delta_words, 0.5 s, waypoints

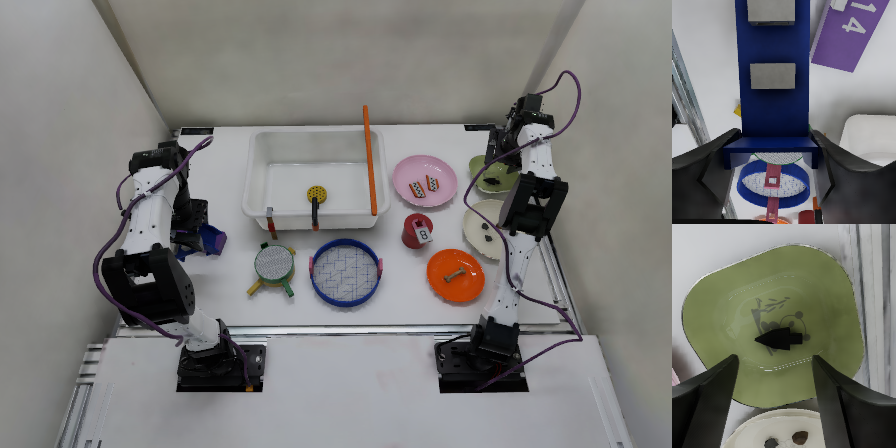R 486 892 747, 9 91 40, 97 0 -23, 60. L -323 786 447, -20 98 -5, -3 5 100, 56. Camera 959, 0 85 52, 100 0 0

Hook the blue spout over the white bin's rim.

R right 0 open 1 L right 14 up 38 away 60 tipaway 8 cw 8 tipright 25 close 41
